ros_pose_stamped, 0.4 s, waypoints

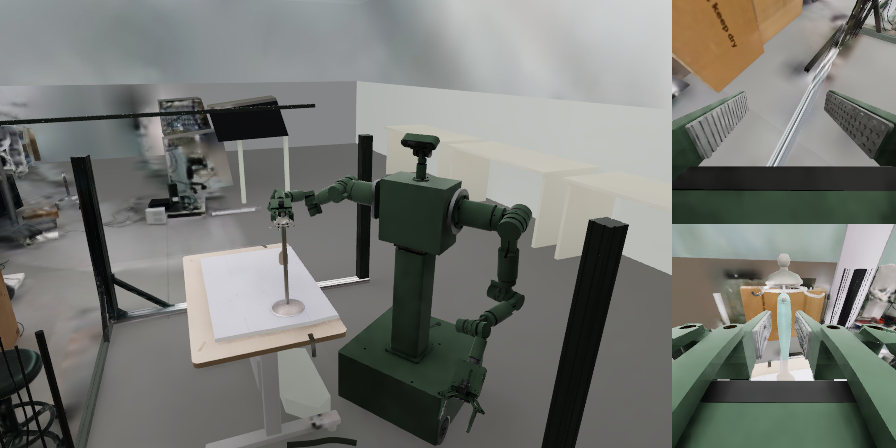R 476 -414 362, 69 71 -13, 72 -70 0, 29. L 603 437 -125, 74 3 -67, 2 -100 -3, 85. Base. Camera 1739 803 994, -75 -56 -34, -60 80 0
right_pose: {position: {x: 0.4762, y: -0.4135, z: 0.3617}, orientation: {x: -0.692, y: -0.292, z: -0.609, w: 0.257}}
right_gripper: {position: 0.0294}
left_pose: {position: {x: 0.6030, y: 0.4373, z: -0.1252}, orientation: {x: -0.915, y: -0.003, z: -0.404, w: 0.016}}
left_gripper: {position: 0.0852}
base: {forward: 0.0000, left: 0.0000, turn_left: 0.000}

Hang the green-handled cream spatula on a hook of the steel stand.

right_pose: {position: {x: 0.4745, y: -0.4153, z: 0.3631}, orientation: {x: -0.691, y: -0.292, z: -0.609, w: 0.256}}
right_gripper: {position: 0.0356}
left_pose: {position: {x: 0.6031, y: 0.4371, z: -0.1252}, orientation: {x: -0.915, y: -0.003, z: -0.404, w: 0.016}}
base: {forward: -0.0001, left: 0.0000, turn_left: 0.000}
